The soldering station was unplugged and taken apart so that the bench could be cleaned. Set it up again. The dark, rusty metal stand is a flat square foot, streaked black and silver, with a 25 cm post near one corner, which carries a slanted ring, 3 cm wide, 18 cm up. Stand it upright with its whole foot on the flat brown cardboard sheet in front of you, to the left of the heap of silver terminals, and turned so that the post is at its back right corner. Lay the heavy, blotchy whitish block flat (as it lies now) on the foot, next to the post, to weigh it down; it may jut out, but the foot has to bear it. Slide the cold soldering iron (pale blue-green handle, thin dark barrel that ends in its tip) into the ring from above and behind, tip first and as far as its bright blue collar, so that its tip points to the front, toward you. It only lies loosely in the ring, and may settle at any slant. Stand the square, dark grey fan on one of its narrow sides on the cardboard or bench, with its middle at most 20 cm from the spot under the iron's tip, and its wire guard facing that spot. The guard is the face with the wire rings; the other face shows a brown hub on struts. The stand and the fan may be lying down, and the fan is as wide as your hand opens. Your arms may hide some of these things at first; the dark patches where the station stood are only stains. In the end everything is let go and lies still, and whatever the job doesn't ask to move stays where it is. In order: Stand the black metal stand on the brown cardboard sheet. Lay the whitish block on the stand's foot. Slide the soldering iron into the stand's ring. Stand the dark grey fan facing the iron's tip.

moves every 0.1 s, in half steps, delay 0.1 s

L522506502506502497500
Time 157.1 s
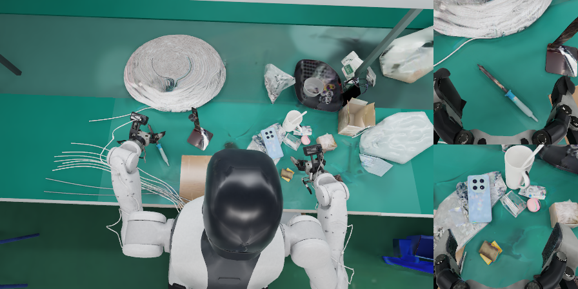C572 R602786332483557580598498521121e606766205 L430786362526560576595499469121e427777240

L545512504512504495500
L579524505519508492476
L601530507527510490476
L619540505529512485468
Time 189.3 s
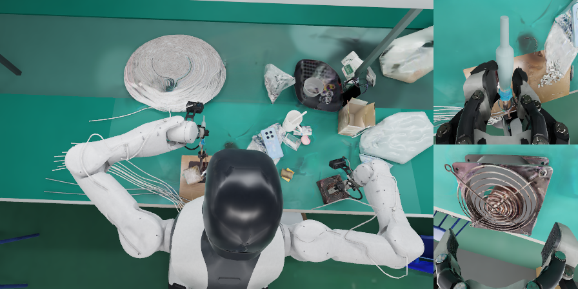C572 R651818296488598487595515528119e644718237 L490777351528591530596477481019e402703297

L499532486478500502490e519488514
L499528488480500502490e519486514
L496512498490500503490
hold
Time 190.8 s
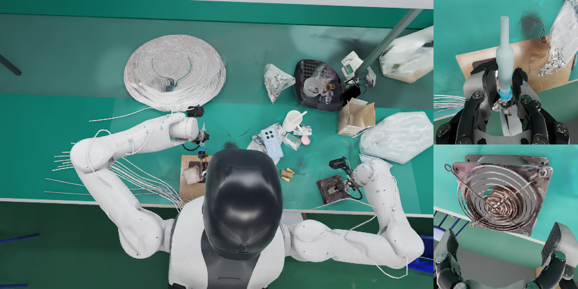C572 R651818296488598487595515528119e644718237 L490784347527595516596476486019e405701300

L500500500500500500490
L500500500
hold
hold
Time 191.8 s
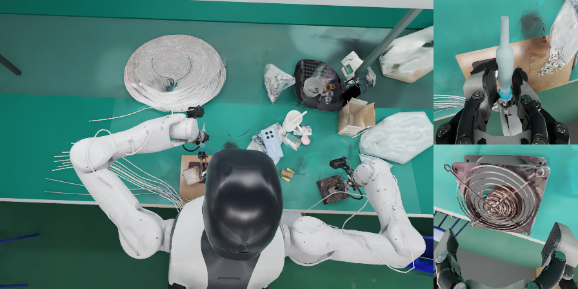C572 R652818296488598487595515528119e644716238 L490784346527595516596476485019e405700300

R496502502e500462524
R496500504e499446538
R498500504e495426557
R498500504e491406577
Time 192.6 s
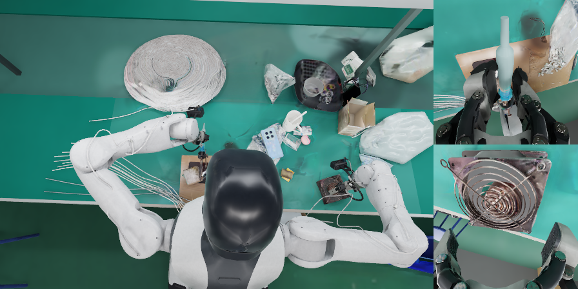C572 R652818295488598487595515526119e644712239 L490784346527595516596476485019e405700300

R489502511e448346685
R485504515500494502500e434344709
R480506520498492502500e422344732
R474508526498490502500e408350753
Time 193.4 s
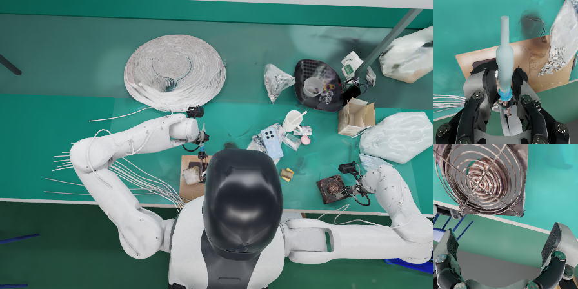C572 R658815290489599489597513521119e642699244 L490784346527595516596476485019e405700300

R433534554497482506500e414444725
R427540557497480508500e422464704
R423544555497480508500e430484679
R422548549497482510500e441498654
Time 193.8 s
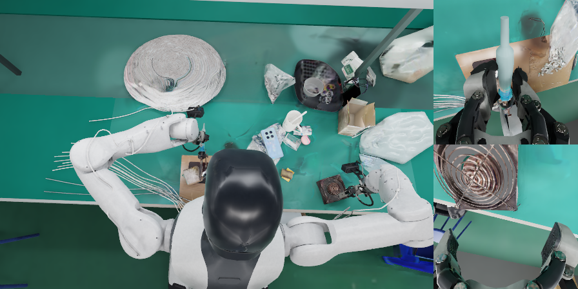C572 R661812290491599489597511520119e638689255 L490784346527595516596476485019e405700300

R423550541495484510500e453510623
R430548530495486510500
R439542519495488509500
R449534515497492508500e488520541
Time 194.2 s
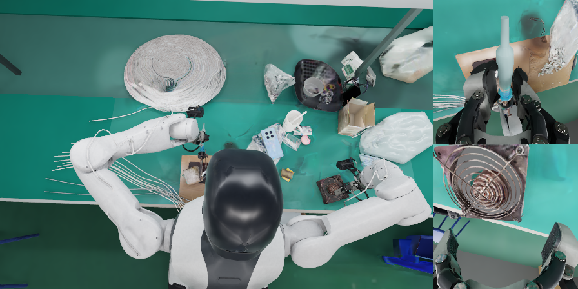C572 R657814294491599488596512524119e632686269 L490784346527595516596476485019e405700300

R453530516499492508500e487516539
R457530510497492508500
R455532510497492510500
R453532512497492508500
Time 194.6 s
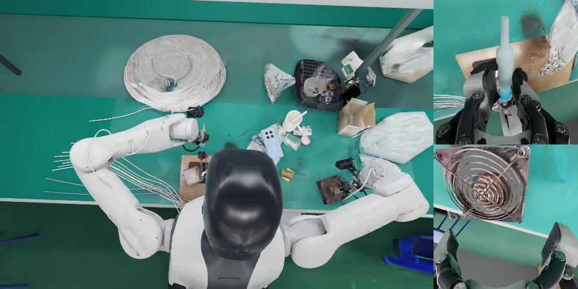C572 R656814295491599488596512525119e631686272 L490784346527595516596476485019e405700300

R463524511499494506500
R474516506499496506500
R484510505
R492506505
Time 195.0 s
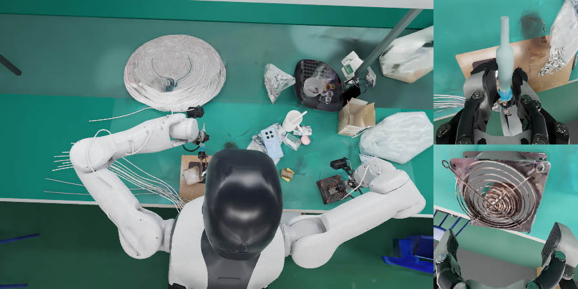C572 R652817296488598487595515527119e631688274 L490784346527595516596476485019e405700300

R494504503
R498502500
hold
hold
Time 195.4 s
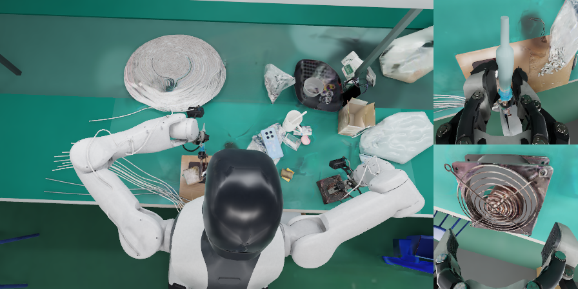C572 R651818296488598487595516527119e631689274 L490784346527595516596476485019e405700300

hold
R498500500504488500500 L500500500500500500535
R498498500506476497500 L500500500500500500535
R496496498508460497500 L500500500500500500528
R498494500512448497500 L500500502500500500509
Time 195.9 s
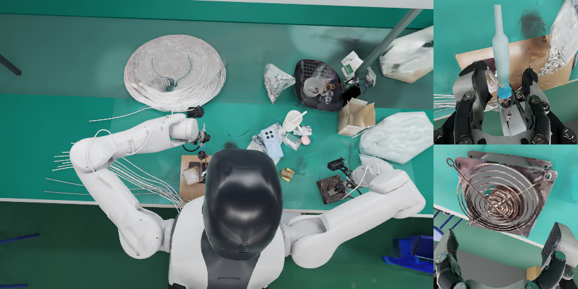C572 R651818296490599488590514541119e630688273 L490784346527595516596476485048e405699300

R496494500514442499500 L496478498e497474494
R494492501514440499500 L490458495e493464487
R494494501516440497500 L476432498
R494496499516438497500 L465422495
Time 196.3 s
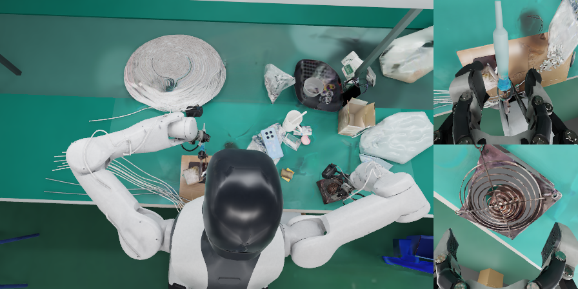C572 R650817296496600495564506576119e630684270 L488779345527595515596476486052e404696297

R494498497514438499500 L436440502
R496500498514438497500 L408464506
R496500498514438497500 L396476505
R494502497514438497500 L398476507
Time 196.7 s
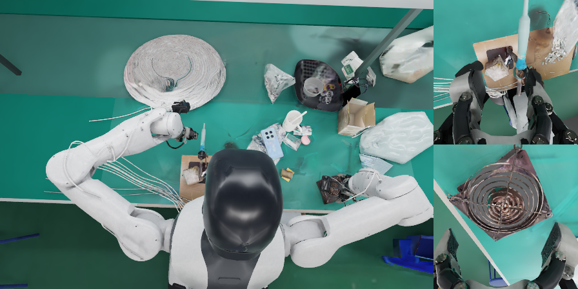C572 R649817296499600506522495597119e630682269 L474768344526595515596476485052e395691287

R498502496512442497500 L402478507
R495504492510448497500 L404478509
R499502494508462497500 L426482507e472524454
R497502492504474500500 L446486507e481522468
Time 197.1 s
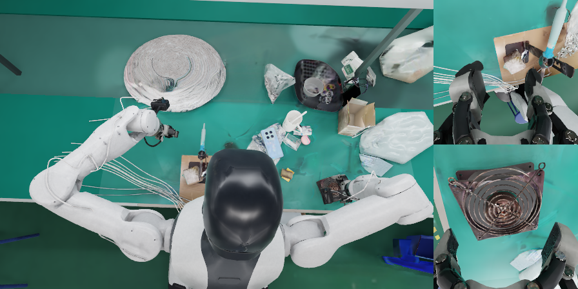C572 R648818296497599515481485597119e629681269 L454764345526595516596476485052e387693275

R500502496502488500500 L476494502
R502500496 L490498503
hold
hold
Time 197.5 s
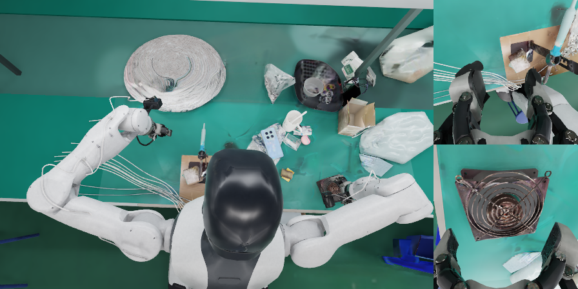C572 R648818295495599515473484595119e629682270 L449763345527595516596476486052e385696271

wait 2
R502504502
R502510504
R500514504
R500510500
R502510500
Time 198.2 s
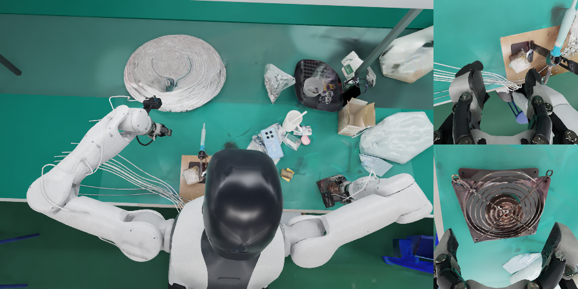C572 R649819296496599516473484595119e630683270 L449763345527595516596476485052e385696271

R502512502500502498500
R502514502
R498510500
R500510498
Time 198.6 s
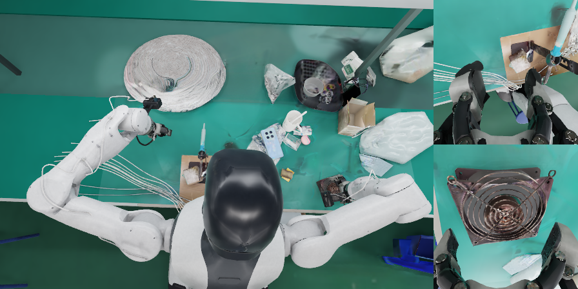C572 R649821296496599516474484595119e631684270 L449763345527595516596476485052e385696271

R500512500
R502514500
R502510500
R500510498
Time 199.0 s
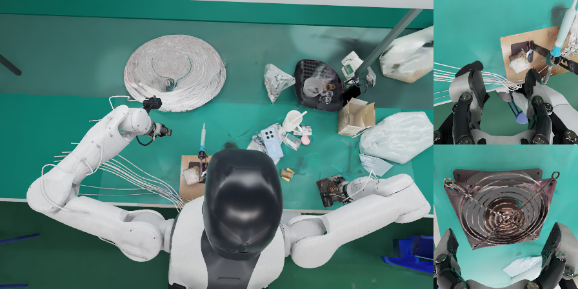C572 R649823296496599516474484595119e632686270 L449763345527595516596476485052e385696271

R500512500
R500516498
R500512498
R500510498
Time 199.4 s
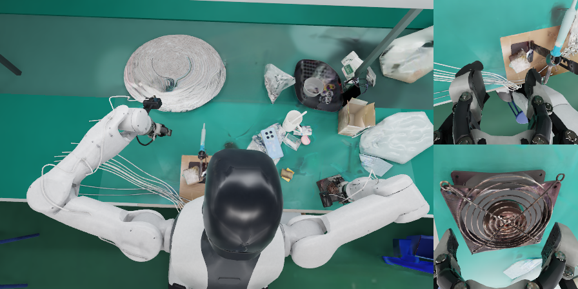C572 R649825296496599516474484595119e632688270 L449763345527595516596476485052e385696271

R500512500
R500514498
R500512498
R502512498
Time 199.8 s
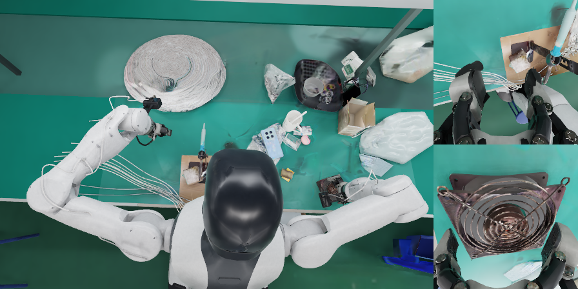C572 R649827296496599516474484595119e633690270 L449763345527595516596476485052e385696271

R502512500
R500512498
R500500500
R500500500
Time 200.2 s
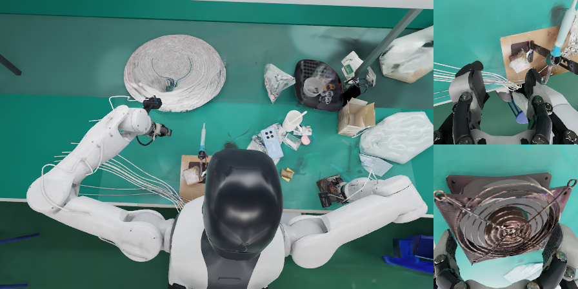C572 R649828297496599516473484595122e633691270 L449763345527595516596476485052e385696271

R500498498
hold
hold
R498500502500500500492
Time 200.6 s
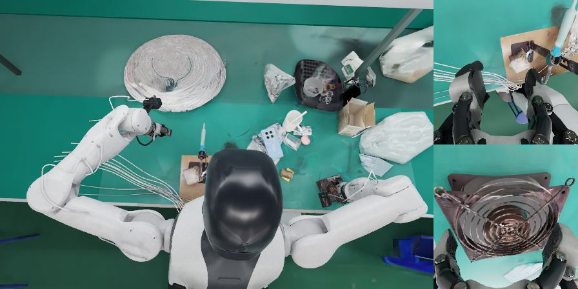C572 R649828297496599516474484595121e633691270 L449763345527595516596476485052e385696271

R497502506500502502492
R495504512500502502493
R493504515502500502495
R492504521502500502494
